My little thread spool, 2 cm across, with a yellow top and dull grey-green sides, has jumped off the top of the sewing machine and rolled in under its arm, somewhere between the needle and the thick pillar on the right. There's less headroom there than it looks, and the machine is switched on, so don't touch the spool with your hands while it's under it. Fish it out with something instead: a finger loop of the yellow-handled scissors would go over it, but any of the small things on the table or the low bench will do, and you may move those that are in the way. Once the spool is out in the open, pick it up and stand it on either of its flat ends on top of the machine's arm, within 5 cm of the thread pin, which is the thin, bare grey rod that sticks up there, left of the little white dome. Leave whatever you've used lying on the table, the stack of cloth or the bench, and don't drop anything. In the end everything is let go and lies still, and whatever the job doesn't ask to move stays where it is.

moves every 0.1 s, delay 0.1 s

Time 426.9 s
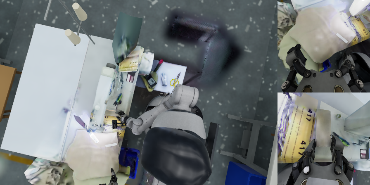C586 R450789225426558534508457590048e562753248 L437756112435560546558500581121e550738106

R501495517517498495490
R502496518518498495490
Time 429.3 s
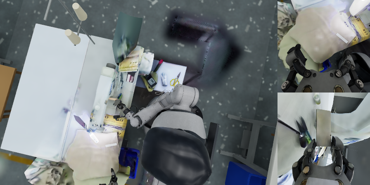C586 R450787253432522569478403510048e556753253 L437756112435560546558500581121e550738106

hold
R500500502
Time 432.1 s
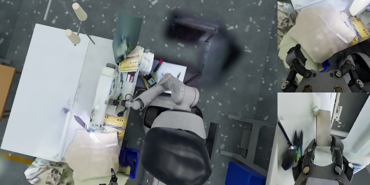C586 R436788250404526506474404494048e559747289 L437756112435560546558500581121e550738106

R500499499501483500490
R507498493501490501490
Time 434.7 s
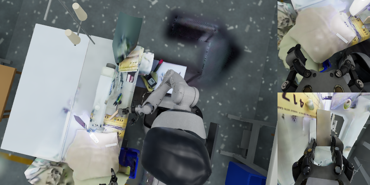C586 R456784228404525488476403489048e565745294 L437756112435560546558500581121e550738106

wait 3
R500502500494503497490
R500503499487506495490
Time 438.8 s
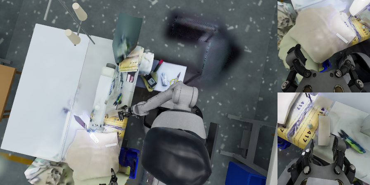C586 R457791226420557484478498598061e579751273 L437756112435560546558500581121e550738106

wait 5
R500499497502493498500
R500498495505485495500
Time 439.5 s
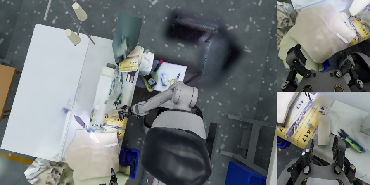C586 R458792226421559483477497597061e578751274 L437756112435560546558500581121e550738106

R497494496506482495500
R495493497506483495500
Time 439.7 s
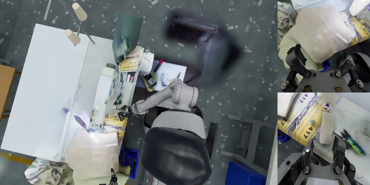C586 R459792224426563476465495594061e576751277 L437756112435560546558500581121e550738106

R496494496506483495500
R496493495506483495500
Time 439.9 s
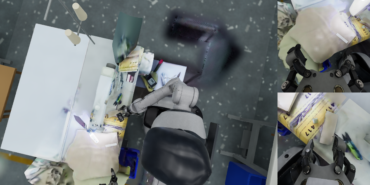C586 R459791222435568468450493586061e570750281 L437756112435560546558500581121e550738106

R496495496506483495500
R495495496506483495500
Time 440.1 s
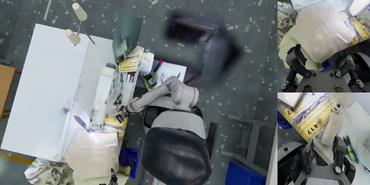C586 R459791221440572464442493581061e566750283 L437756112435560546558500581121e550738106

R496496497506483495500
R495495496506483495500
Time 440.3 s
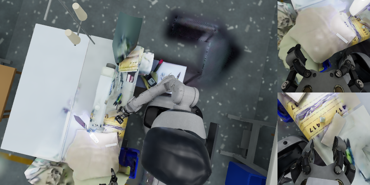C586 R459790220449576459431492572061e560749285 L437756112435560546558500581121e550738106

R496495496506483495495
R495494495506483495495
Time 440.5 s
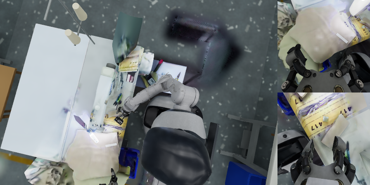C586 R460790219460581457420493560060e553747286 L437756112435560546558500581121e550738106

R495495494506483495500
R494496494507482495500
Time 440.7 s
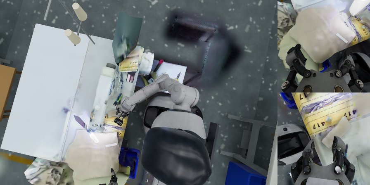C586 R460790219467583456415494552058e548746286 L437756112435560546558500581121e550738106

R494496493508483496500
R493496493508483497500e461481504
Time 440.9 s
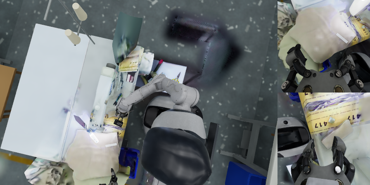C586 R460790218476587457409495540058e541744285 L437756112435560546558500581121e550738106

R493497492509483498500e460477505
R491499496512483500500
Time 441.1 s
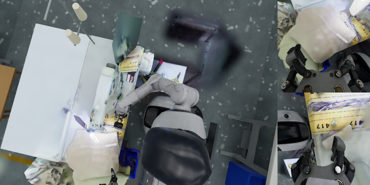C586 R459790216484590459404496528058e534741285 L437756112435560546558500581121e550738106

R492500494512484501495
R493500491511484501495e468478493
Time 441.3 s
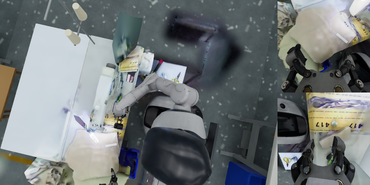C586 R458790215489594467401494514056e526736284 L437756112435560546558500581121e550738106

R493501491512484502500e467475494
R489501495514485504500
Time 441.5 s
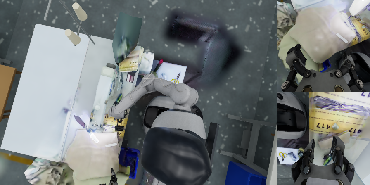C586 R458791214492596472400493505054e522733283 L437756112435560546558500581121e550738106

R490502492514485504500
R492502491513485504500e475478484
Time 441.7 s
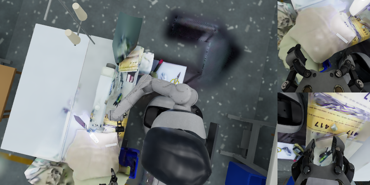C586 R456792214492598481401491494053e516729281 L437756112435560546558500581121e550738106

R492502490513485504500e474475485
R490501494514485504500
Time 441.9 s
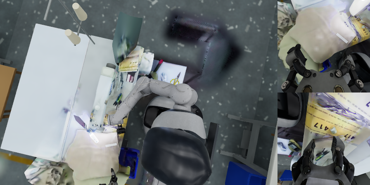C586 R455793212492599489402490482053e512726277 L437756112435560546558500581121e550738106

R491501493513485504500
R492502492513485504500
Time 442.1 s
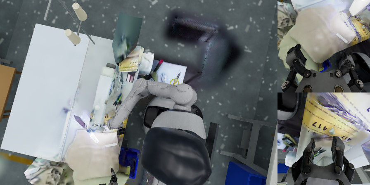C586 R453793211490599497405490471053e508722274 L437756112435560546558500581121e550738106

R492503491513485504495e482477477
R492502491513485504495e481474476
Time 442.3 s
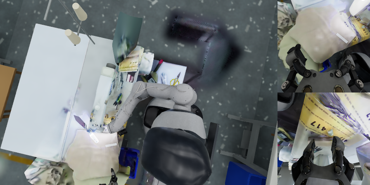C586 R452794210488599505409491460053e506720269 L437756112435560546558500581121e550738106

R492498497509491503500
R493499496507492502500
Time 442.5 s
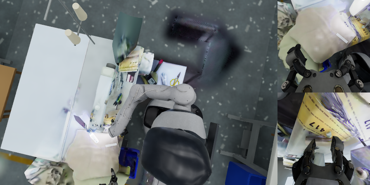C586 R451795209485598512413492452049e502716265 L437756112435560546558500581121e550738106

R494501495508491502500
R495501494508491503500e490480480
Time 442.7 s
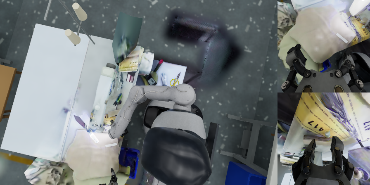C586 R449795208482597517417494445049e501713261 L437756112435560546558500581121e550738106

R494500494509490503500e490476479
R492500497510490503500
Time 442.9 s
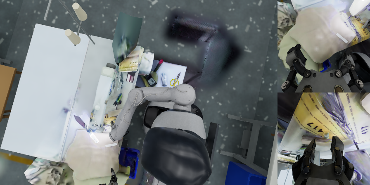C586 R449796207480596520419496441049e500710258 L437756112435560546558500581121e550738106

R493499496509490503500
R496499497505494502500
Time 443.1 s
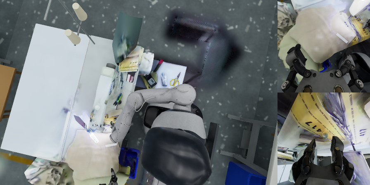C586 R448796207477594525424499435049e498707254 L437756112435560546558500581121e550738106

R497498499
R498499500
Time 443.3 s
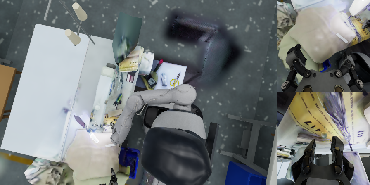C586 R447796206475593527426500433049e498705252 L437756112435560546558500581121e550738106

R499499499
R499499499
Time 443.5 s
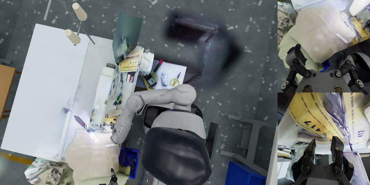C586 R447796206475593527426500433049e498705252 L437756112435560546558500581121e550738106

hold
hold
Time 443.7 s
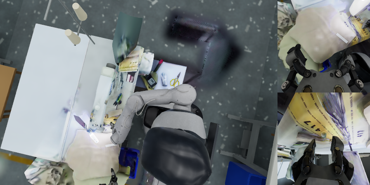C586 R447796206475593527426499433049e498705252 L437756112435560546558500581121e550738106

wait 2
R500506500500500500495
R499513501500499500495
R501515501500499500494
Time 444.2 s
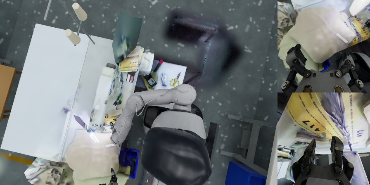C586 R446797206475593526426499432046e498705251 L437756112435560546558500581121e550738106

R502513501e500498493
R502511500500500500495e499495492
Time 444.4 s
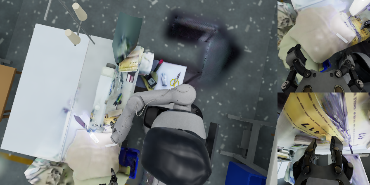C586 R447801206475593526426499432043e498706250 L437756112435560546558500581121e550738106

R499507501
R499503500500500500460
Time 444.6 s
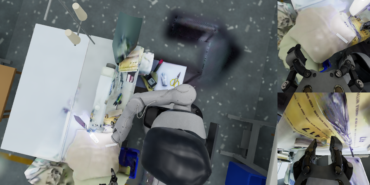C586 R447802207474593526427499432040e498705249 L437756112435560546558500581121e550738106

R500501500500500500461
R501501500500500500474
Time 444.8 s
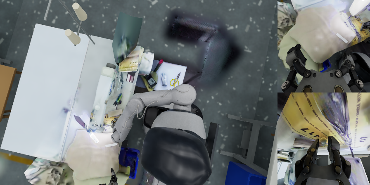C586 R447802207475593526427499432018e498705249 L437756112435560546558500581121e550738106

R501501500500500500484
R501501500500500500484
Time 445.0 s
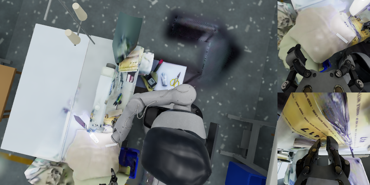C586 R447803207475593526427499432018e498705249 L437756112435560546558500581121e550738106

R501501500500500500484
R502487500
R503473499
R499478499
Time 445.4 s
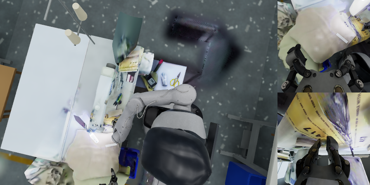C586 R448800206475593527427500432018e498704250 L437756112435560546558500581121e550738106

R497491500e497489501
Re498494499
